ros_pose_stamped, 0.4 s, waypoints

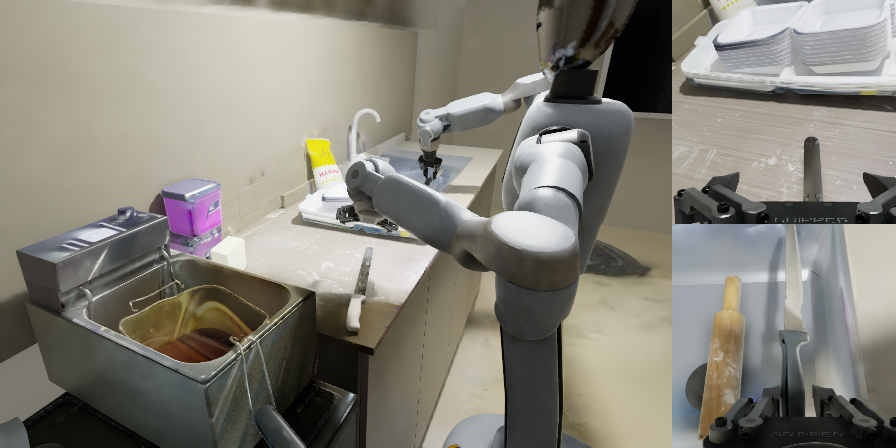R 438 -653 178, 6 -54 -84, -100 0 -7, 27. L 394 148 265, 35 -72 -60, -93 -33 -15, 102. Camera 10 1097 685, 41 -83 -37, -90 -44 0
right_pose: {position: {x: 0.4376, y: -0.6532, z: 0.1776}, orientation: {x: 0.669, y: -0.687, z: 0.224, w: 0.176}}
right_gripper: {position: 0.0268}
left_pose: {position: {x: 0.3935, y: 0.1484, z: 0.2648}, orientation: {x: 0.711, y: -0.545, z: 0.399, w: 0.199}}
left_gripper: {position: 0.1018}

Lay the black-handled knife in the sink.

right_pose: {position: {x: 0.4376, y: -0.6531, z: 0.1775}, orientation: {x: 0.669, y: -0.686, z: 0.224, w: 0.175}}
right_gripper: {position: 0.0000}
left_pose: {position: {x: 0.3620, y: 0.2215, z: 0.2363}, orientation: {x: 0.729, y: -0.626, z: 0.233, w: 0.150}}
